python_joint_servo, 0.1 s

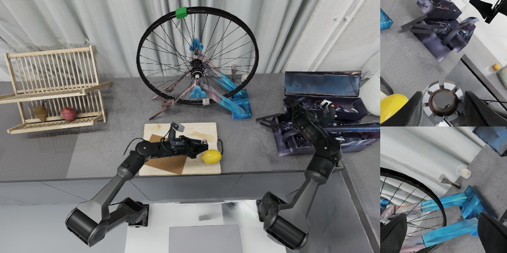R joints -39 55 -63 56 53 0, 299 -333 303, 94 10 -32, -22 -56 -80, 72. L joints -32 65 -52 -72 45 41, 192 2 226, 22 -92 -33, -68 -39 62, 39. Camera -125 47 904, 51 0 -86, -3 -100 -2
right.servo_j([-0.674, 0.962, -1.099, 0.984, 0.926, 0.005])
right.gripper.move(0.072)
left.servo_j([-0.566, 1.135, -0.913, -1.254, 0.778, 0.716])
left.gripper.move(0.039)

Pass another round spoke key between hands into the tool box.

right.servo_j([-0.626, 0.765, -0.845, 1.229, 0.928, 0.177])
right.gripper.move(0.073)
left.servo_j([-0.577, 1.135, -0.948, -1.347, 0.737, 0.751])
left.gripper.move(0.000)
